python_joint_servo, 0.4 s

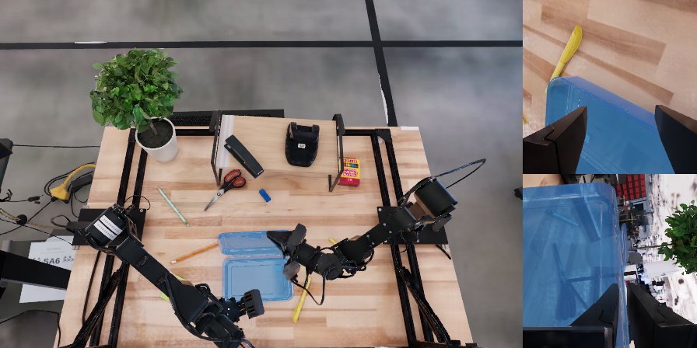R joints 30 106 45 48 59 -68, -72 -24 178, 51 85 -12, 22 0 97, 5. L joints -39 120 87 -32 -27 41, -255 37 86, 8 -58 -81, -24 78 -58, 45. Camera -291 14 1051, 42 -1 -91, -1 -100 1
right.servo_j([0.523, 1.845, 0.785, 0.831, 1.036, -1.182])
right.gripper.move(0.005)
left.servo_j([-0.686, 2.086, 1.523, -0.551, -0.465, 0.708])
left.gripper.move(0.045)

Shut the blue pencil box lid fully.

right.servo_j([0.572, 1.921, 0.802, 1.004, 1.100, -1.388])
right.gripper.move(0.000)
left.servo_j([-0.682, 2.179, 1.637, -0.638, -0.469, 0.753])
